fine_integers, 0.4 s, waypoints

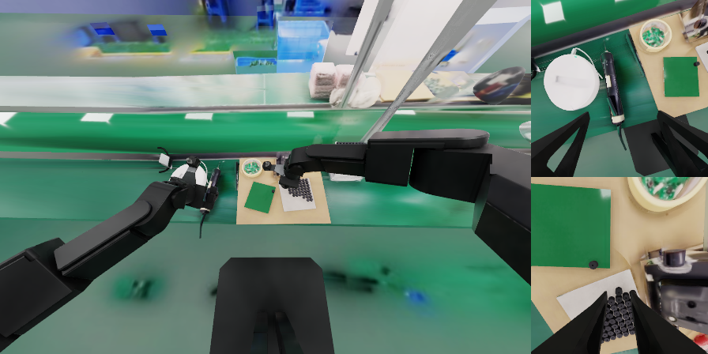R 531 -52 39, 6 14 -99, 97 -23 3, 33. L 454 239 126, 47 -13 -87, -27 -96 0, 99. Base. Camera 216 27 632, 50 0 -87, 0 -100 0
53092,-5197,3859,-24028,-19010,-2094,3289,45361,23851,12629,29444,-3995,7745,9902,0,0,0

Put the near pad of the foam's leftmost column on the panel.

53225,-5185,3744,-24026,-19083,-2219,1975,45371,23846,12628,29435,-3984,7753,10000,-1,0,2
